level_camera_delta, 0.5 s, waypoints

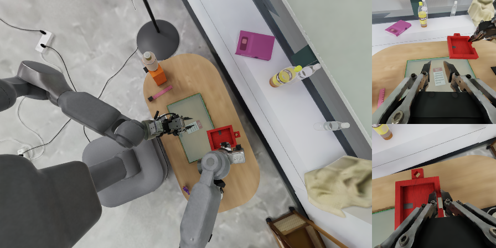R 238 716 -79, 46 88 11, 24 0 -97, 14. L 29 644 51, 77 61 20, 25 0 -97, 32. Camera 841, 0 100 6, 100 0 0

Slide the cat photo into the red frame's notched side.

R459484525500501500486 L530510493500502501501
